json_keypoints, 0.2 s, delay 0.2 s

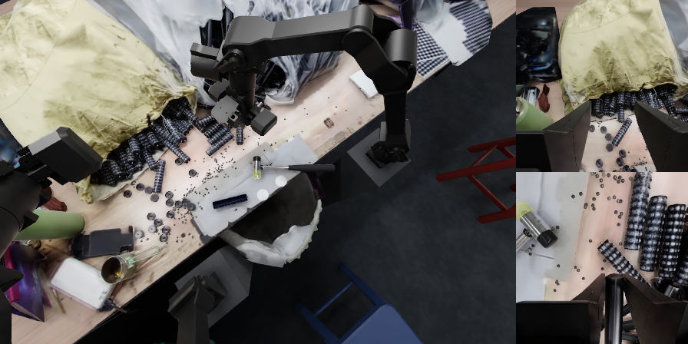R 306 -16 73, -8 15 -99, 98 22 -4, 15. L 318 328 309, 77 -3 -64, -3 -100 1, 41. Camera 47 123 603, 22 -16 -96, -60 -80 0
{"right": {"points": [315.5, -33.7, 191.0, 289.4, -19.5, 73.4, 323.5, -11.9, 72.0]}, "left": {"points": [225.4, 331.8, 385.6, 317.0, 297.8, 309.5, 318.6, 358.8, 308.7]}}

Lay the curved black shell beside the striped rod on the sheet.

{"right": {"points": [303.5, -17.1, 192.0, 281.9, 0.7, 74.4, 310.7, 5.2, 73.4]}, "left": {"points": [225.3, 331.9, 385.8, 316.9, 297.5, 309.7, 318.5, 359.2, 308.8]}}
